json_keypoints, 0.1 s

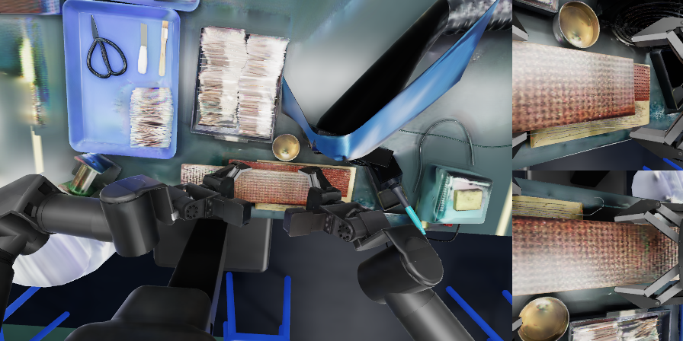R 222 -273 95, 1 47 -88, 100 -1 1, 104. L 222 -151 74, -1 -64 -77, -100 1 1, 84. Camera 447 -154 797, -25 -2 -97, 7 -100 1
{"right": {"points": [220.2, -329.1, 200.5, 159.8, -271.9, 94.1, 283.4, -273.6, 94.9]}, "left": {"points": [222.7, -74.8, 166.4, 169.4, -151.0, 74.4, 273.8, -151.7, 73.6]}}

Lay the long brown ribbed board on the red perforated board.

{"right": {"points": [219.4, -328.9, 195.5, 158.2, -271.7, 89.4, 282.6, -273.3, 89.8]}, "left": {"points": [222.4, -74.5, 166.4, 176.7, -150.9, 74.3, 266.3, -151.3, 73.8]}}
